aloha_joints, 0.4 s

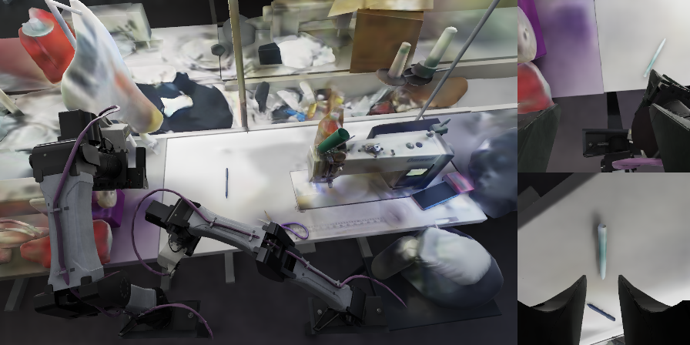R joints 68 147 143 -76 2 -88, 241 197 67, 10 16 -98, 40 90 18, 31. L joints 12 86 110 -86 6 9, 280 326 306, 48 0 -88, 2 -100 1, 87. Camera -89 -13 901, 56 -1 -83, -2 -100 -1
[0.207, 1.499, 1.927, -1.505, 0.103, 0.160, 1.00, 1.183, 2.562, 2.493, -1.319, 0.035, -1.540, 0.35]

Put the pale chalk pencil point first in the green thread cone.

[0.207, 1.499, 1.927, -1.505, 0.103, 0.160, 1.00, 1.191, 2.568, 2.501, -1.314, 0.009, -1.546, 0.34]
